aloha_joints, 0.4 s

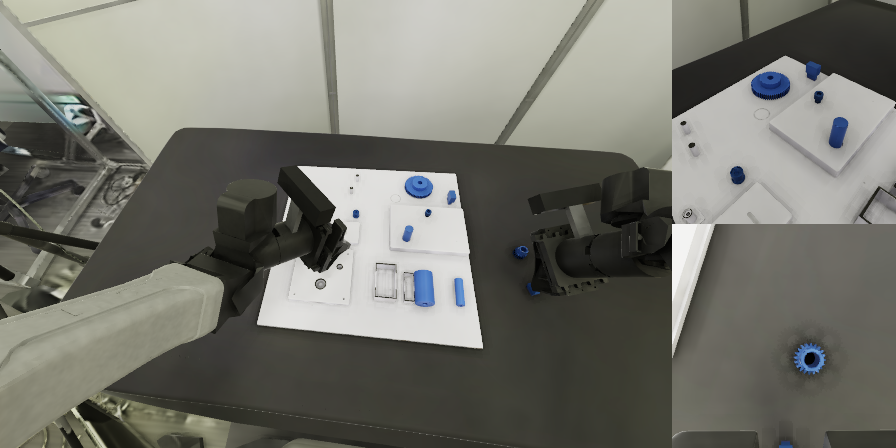R joints -9 111 75 -34 -9 -23, 390 -306 27, 36 9 -93, 26 -96 0, 6. L joints -16 108 57 22 30 15, 443 50 69, 60 -68 -42, -75 -66 0, 43. Camera 191 13 515, 54 8 -84, 8 -100 -4
[-0.276, 1.880, 0.991, 0.383, 0.519, 0.267, 0.58, -0.165, 1.941, 1.312, -0.595, -0.149, -0.406, 0.08]

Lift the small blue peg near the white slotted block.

[-0.276, 2.029, 1.233, 0.293, 0.520, 0.267, 0.57, -0.164, 1.919, 1.318, -0.598, -0.148, -0.402, 0.52]
